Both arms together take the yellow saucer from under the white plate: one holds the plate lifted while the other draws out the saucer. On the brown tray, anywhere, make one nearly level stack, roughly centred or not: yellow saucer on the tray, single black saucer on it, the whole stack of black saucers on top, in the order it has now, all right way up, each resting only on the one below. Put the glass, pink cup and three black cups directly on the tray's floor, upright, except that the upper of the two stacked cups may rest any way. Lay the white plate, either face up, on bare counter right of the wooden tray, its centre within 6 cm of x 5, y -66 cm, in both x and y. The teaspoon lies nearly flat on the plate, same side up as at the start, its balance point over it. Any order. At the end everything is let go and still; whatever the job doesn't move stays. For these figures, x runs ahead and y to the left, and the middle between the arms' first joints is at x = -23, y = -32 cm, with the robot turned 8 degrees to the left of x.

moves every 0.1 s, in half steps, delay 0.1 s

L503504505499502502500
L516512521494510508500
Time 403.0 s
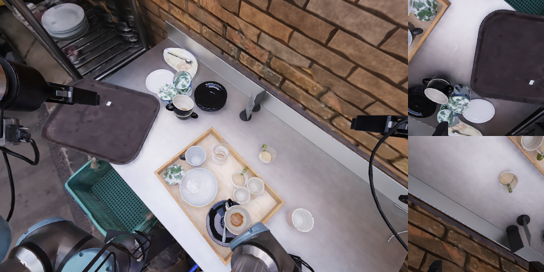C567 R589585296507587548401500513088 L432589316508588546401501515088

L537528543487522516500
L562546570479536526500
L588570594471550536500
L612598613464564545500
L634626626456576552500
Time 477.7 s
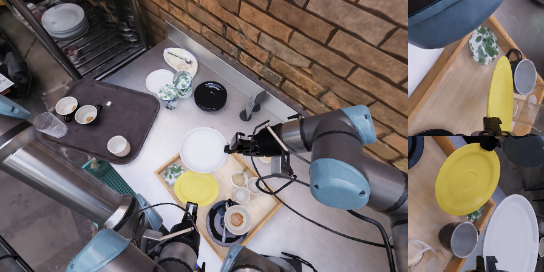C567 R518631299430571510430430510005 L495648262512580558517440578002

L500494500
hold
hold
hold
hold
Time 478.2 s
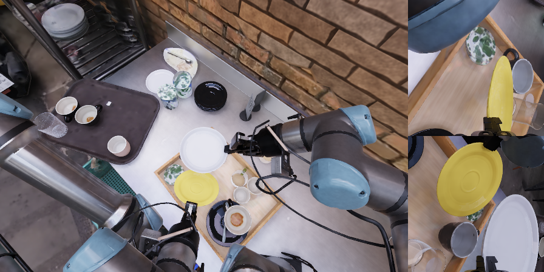C567 R518631299430571510430430510005 L495647262513580558518440578002

hold
R512506504
R546520514500502497495
R596542524499504494495
R661570530499508492495
R725596527498512490495
R691580518498510493495
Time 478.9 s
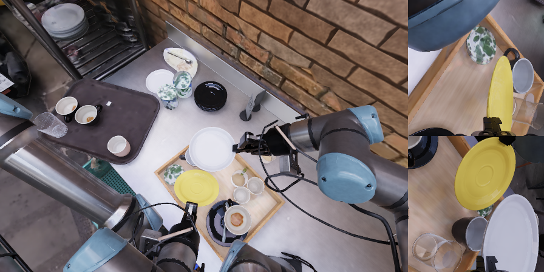C567 R528635301432572510429431511005 L495647262513580558518440578002

R729596500496510492495
R759610472497510495495
R713590472497508495495
R742606439497508497495
R678578445497506500495
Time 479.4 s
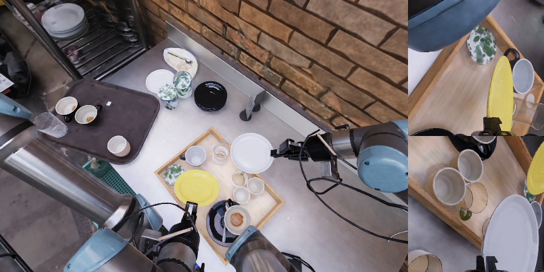C567 R562650301435575512427434516005 L495647262513580558518440578002

R705594411497508503495
R720606374499508507495
R679588390501506506495
R683596360501506508495
R669596338504506511495
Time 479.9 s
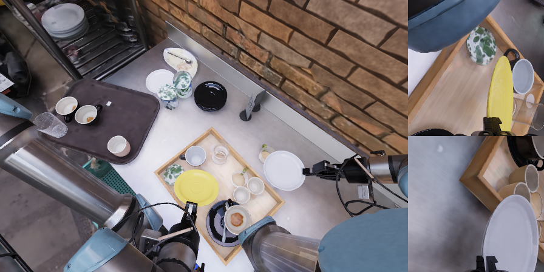C567 R593665288434574514428433519005 L495647262513580558518440578002

R630576368505504509495
R618576354507504511495
R598570356508504512495
R583562362508504512495
R562550385507504511495
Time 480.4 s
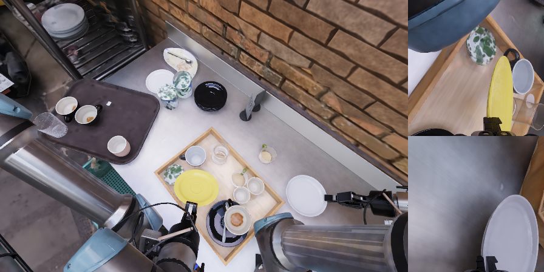C567 R613677266431570517433429519005 L495647262513580558518440578002

R540534422505504507495
R523520452
R513510474
R507504488
R503502493
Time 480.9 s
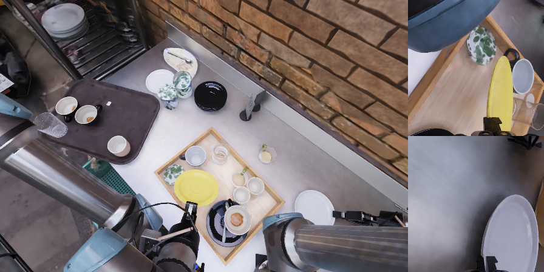C567 R619682255429567520435426518005 L495647262513580558518440578002

hold
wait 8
L499498502
L496494505500492500498
L490486510497484500498
L483478515497472500498
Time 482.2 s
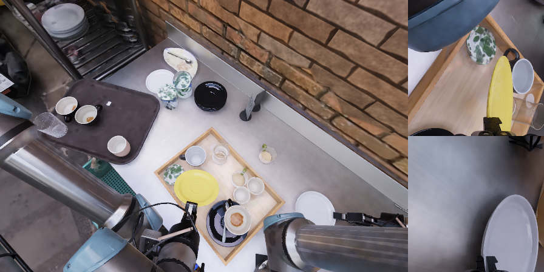C567 R619682254429567520436426519005 L495647262513580558517440578002

L475470518494458501498
L471460523493446502498
L466454526490432502498
L466448529490420502498
L466444532490410502498
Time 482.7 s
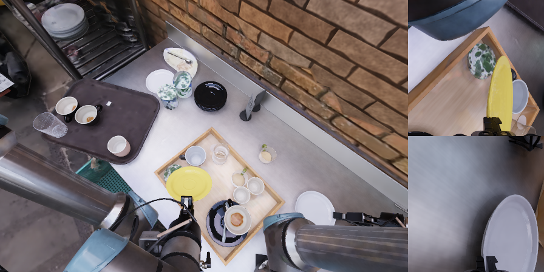C567 R619682254429567520435426519005 L491642265499582557499443582002

L471442536489400501498
L476444542489390501498
L483446550487380503498
L491450559489372504498
L496458572489364504498
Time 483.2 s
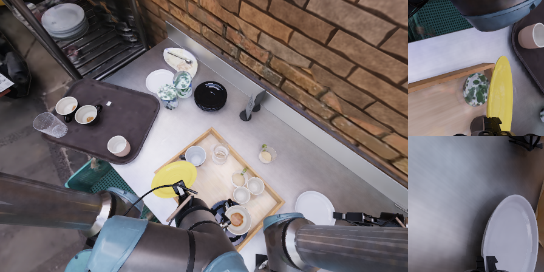C567 R619682254429567520435426519005 L487633270471585544457447573002

L501466588491358505498
L504478606491354505498
L502490628492350507498
L496502648491346508498
L484516670491344508498
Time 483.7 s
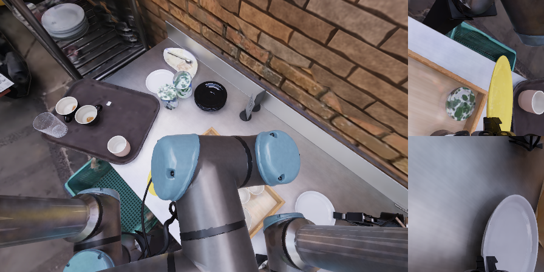C567 R619682254429567520435426519005 L487628284449585508419448528002

L468532690491342511498
L447546706490342512498
L422560717489344514498
L394574723486346514498
L409560670488384511498
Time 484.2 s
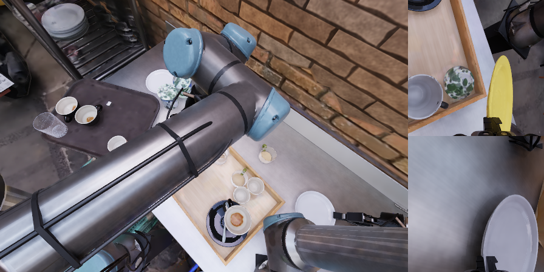C567 R619682254429567520435426519005 L482632312456582463426444463002

L387570669487386513498
L366578667486388511498
L338590672483382512498
L365574635487406510498
L346580630484404510498
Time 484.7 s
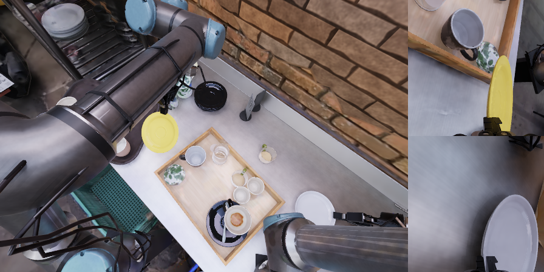C567 R619682254429567520435426519005 L464643339484577438465437431002

L331586620482406509498
L309594616481402511498
L294600606480400509498
L292600592480404509498
L299596574479412506498
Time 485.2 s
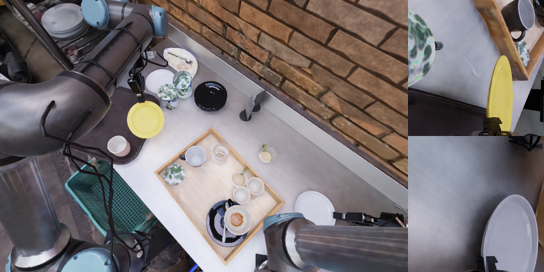C567 R619682254429567520435426519005 L439656358514571431504430429002

L317586558481422505498
L341576541485436503498
L372560528487450503498
L407544517492464501498
L441530509494476501498
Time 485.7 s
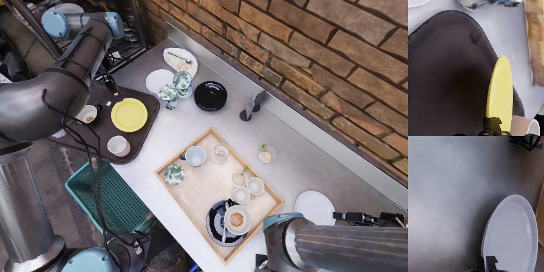C567 R619682254429567520435426519005 L413668367538566435531425442002

L466518504496486499498
L483510502497492500498
L492506501
L497504500
hold
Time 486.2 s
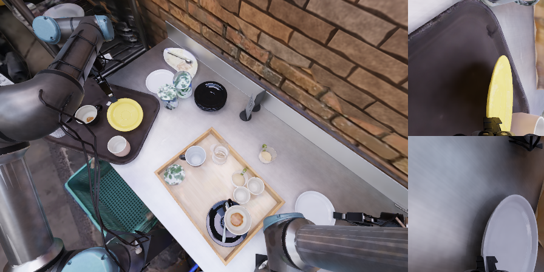C567 R619682254429567520435426519005 L407671368543565437536424446002

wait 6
R500504503 L498508499
R499508504 L498518499
R501510506 L498524499
R499512507 L497530497
R499512507 L497530497
R497512507 L497530497
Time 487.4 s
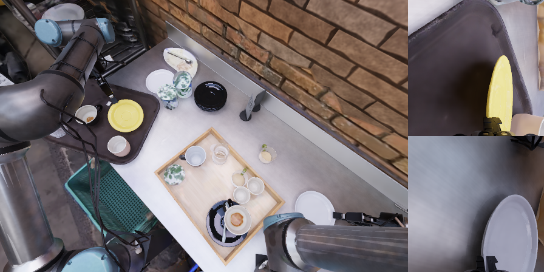C567 R620683254429567520436426519005 L407673368543564437536423447002

R497510507 L497526497
R497508507 L497524497
R496506505 L497522497
R496504505 L497520497
R496502505 L497520497
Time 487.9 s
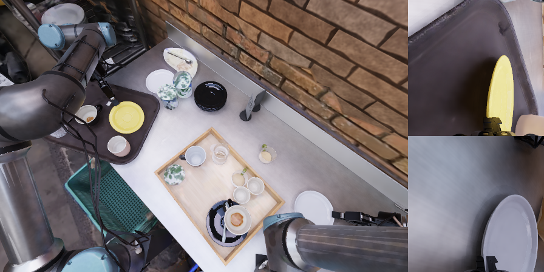C567 R620684255429567520436426519005 L406677367543564437536423447002

R497500503 L497518497
R497500503 L498516499
L498516499
L498514499
L498514499
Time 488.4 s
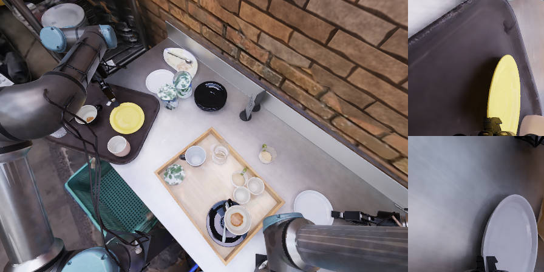C567 R619684255429567520435426519005 L406679367543564437536423447003

L498512499
L497512497
L497512497
L497512497
L498512499
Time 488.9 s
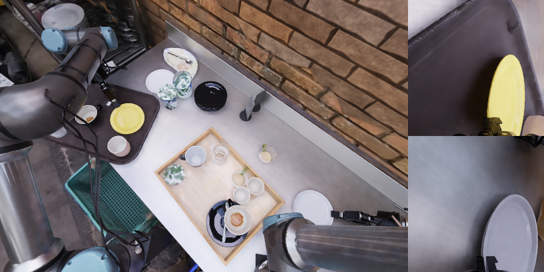C567 R619684255429567520435426519005 L406680367543564437536423447003

L498512499
L498512499
L498512499
L498512499
L500510497
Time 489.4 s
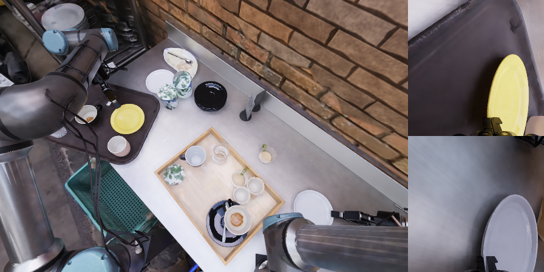C567 R619684255429567520435426519005 L406682367543564437536423447003

L500508497
L498506499
L498504499
hold
hold
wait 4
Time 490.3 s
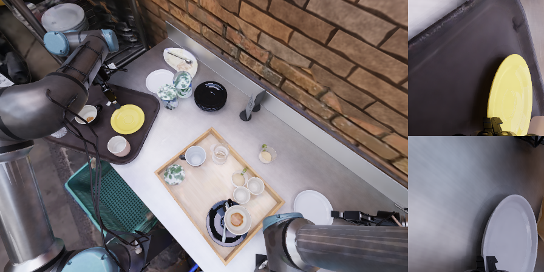C567 R619684255429567520436426519005 L406683367543564437536423447003

hold
R500500500500500500514 L500498500500500500514
R503498500500500500509 L499498502500500500511
R503498500500500500509 L499498502500500500511
R503498500500500500509 L499496502500500500511
R506496499500500500505 L499494504
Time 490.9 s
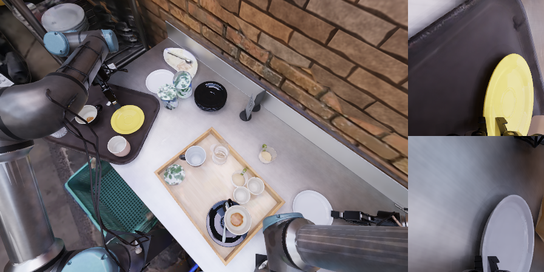C567 R619684255429567520436426519013 L406683367543564437536423447014

R506496499 L498494506
R514484496 L494484511
R521476494 L489476517
R525454492 L486458520
R526436493 L485444521
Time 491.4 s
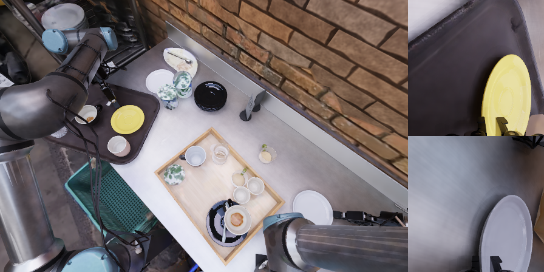C567 R621683255428567520436426519014 L405681368543564437536423447014

R527414489 L489422517
R527396483 L494406511
R535380466 L513390490
R540368450 L531376471
R547360438 L548366454
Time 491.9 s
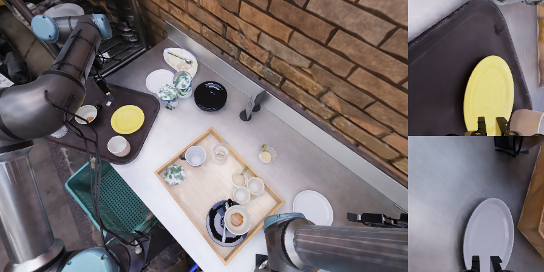C567 R625670252428567520436426519014 L404670370543564436536423447014

R552356429 L559364442
R541390443 L549396452
R527424460 L536428465
R516456477 L522458479
R507478488 L512478489
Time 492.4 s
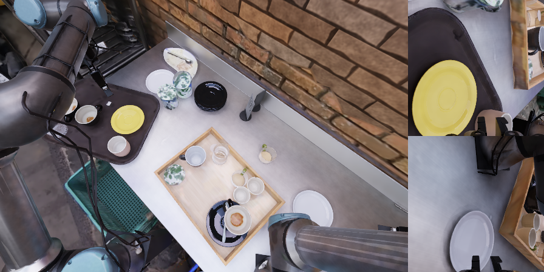C567 R632652244428567520436426519014 L410653363543564437536423447014

R504490495 L507488495
R501494498 L504492498
L503496500
hold
hold
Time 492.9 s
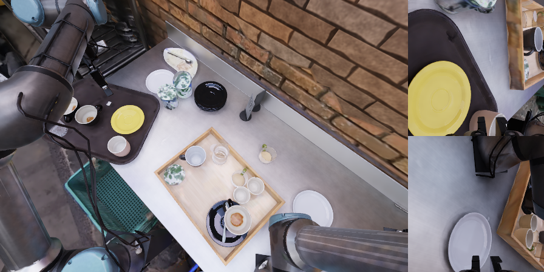C567 R632650243429567520436426519014 L411651362543564437536423447014

hold
L507502501500502500500
L531500500504510501500
L569500497510520500500
L614498492517534501500
L660498483524548502500
L704498467530562501500
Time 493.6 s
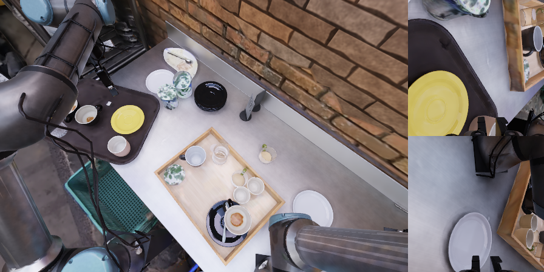C567 R632650243429567520435426519014 L419651362538567436532425442014

L742498446537574499500
L694500451530560498500
L713500430534568496500
L729504404538576495500
L683504416529562495500
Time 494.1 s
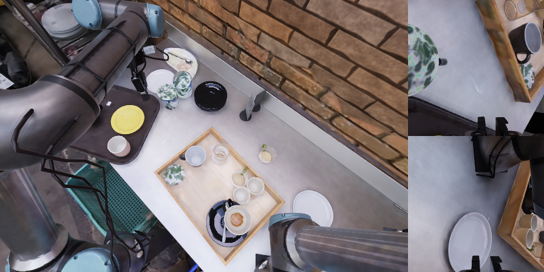C567 R632650243429567520436426519014 L451650355517577439510437423014

L705506386535574492500
L716510356540584489500
L673508378533568491500
L684512345537580486500
L684516314539588483500
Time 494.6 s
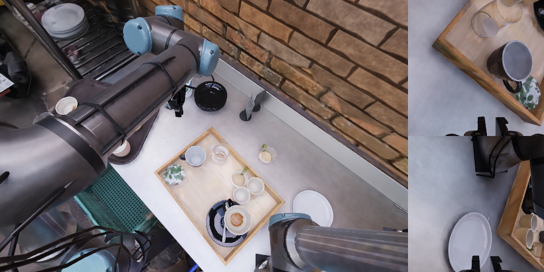C567 R632650243429567520436426519014 L482651338499587451475452416014

L644516347533572485500
L643520317536580480500
L635526295537586476500
L627530266539596470500
L595526312530578475500
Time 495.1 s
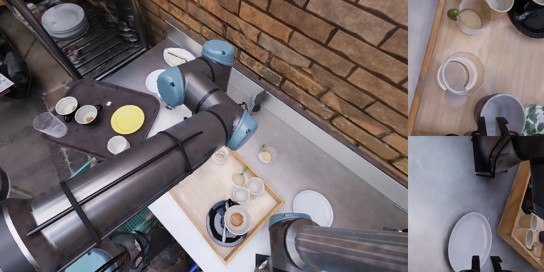C567 R632650243429567520436426519014 L506653311491595471438472427014

L579530304530580473500
L559534303528580471500
L546538296528584469500
L534540296528586466500
L518540309525582466500
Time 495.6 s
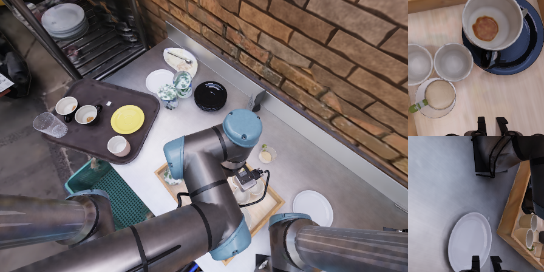C567 R632650243429567520436426519014 L518658280497599490409493458014

L506538333521574468500
L498536359517562473500
L494530390513550477500
L493522423509536482500
L495514452506522489500
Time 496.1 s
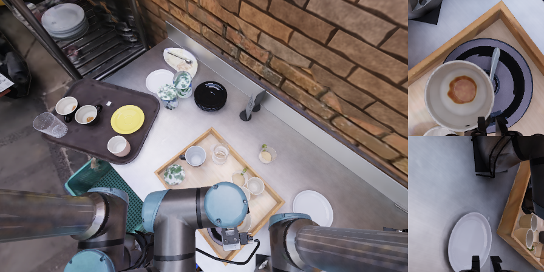C567 R632650243429567520436426519014 L520663256511599499401511494014

L496508473503512493500
L497506487503506497500
L499504494
hold
hold
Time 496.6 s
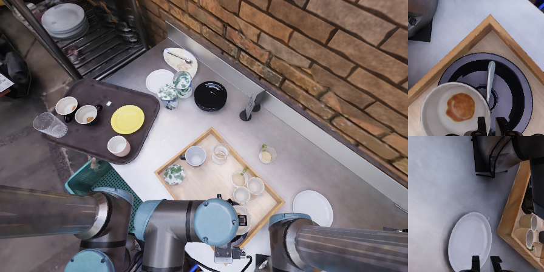C567 R632650243429567520436426519014 L519665251515599500401515501014

hold
hold
hold
L502508501500500500520
L502514501500500500520
L502520501500500500520
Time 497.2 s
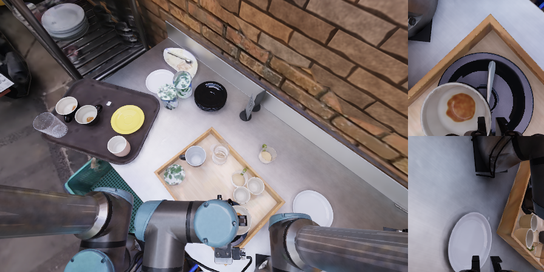C567 R632650243429567520436426519014 L519665251515599500401515501014

L503522500500500500520
L503522500500500500506
L503520500
L503518500
L503518500
